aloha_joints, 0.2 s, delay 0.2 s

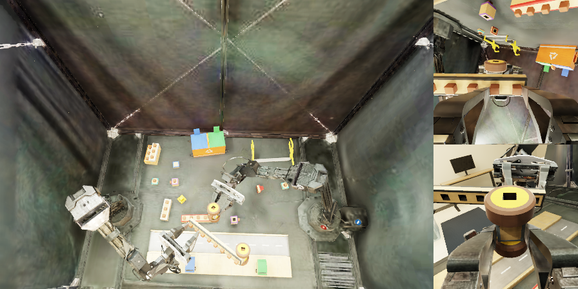R joints -25 27 16 98 87 -122, -13 19 190, -84 53 7, 51 84 -20, 31. L joints -48 6 30 71 84 37, -89 107 198, 71 -63 -31, 57 78 -26, 45. Camera -224 7 1240, 44 1 -90, 3 -100 0
[-0.842, 0.104, 0.525, 1.240, 1.466, 0.647, 0.83, -0.445, 0.465, 0.283, 1.715, 1.525, -2.137, 0.57]

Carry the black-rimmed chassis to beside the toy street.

[-0.850, 0.103, 0.506, 1.253, 1.472, 0.639, 0.00, -0.388, 0.532, 0.228, 1.754, 1.512, -2.108, 0.00]
